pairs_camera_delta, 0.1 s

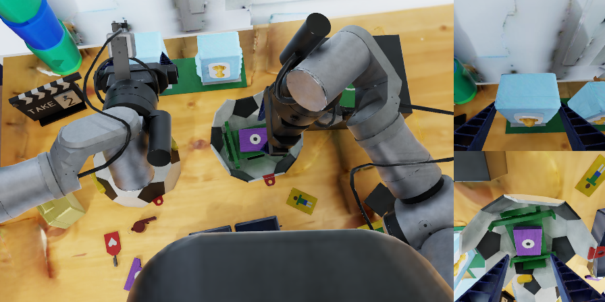R 72 -35 808, -19 27 94, 6 96 -26, 62. L -175 -189 815, -8 -70 71, 100 -9 3, 87. Camera 888, 0 -26 -97

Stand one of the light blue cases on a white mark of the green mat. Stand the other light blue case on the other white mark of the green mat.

R: position x=+0 y=+0 z=+0 rotation rx=+0.0 ry=+0.0 rz=+0.0 grip=-1 | L: position x=+0 y=+5 z=+19 rotation rx=+0.6 ry=-0.6 rz=-0.9 grip=-41
